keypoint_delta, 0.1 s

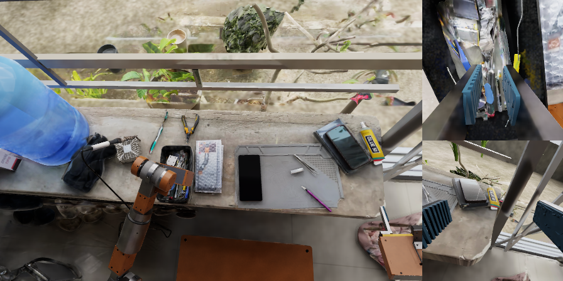R 439 727 54, 8 35 93, 96 -27 2, 88. L -204 814 186, 4 99 15, 96 1 -27, 20. Camera 870, -9 93 35, 100 10 0

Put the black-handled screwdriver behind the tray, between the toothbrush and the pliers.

R501502499501500501501499501 L500515499495500501504500499
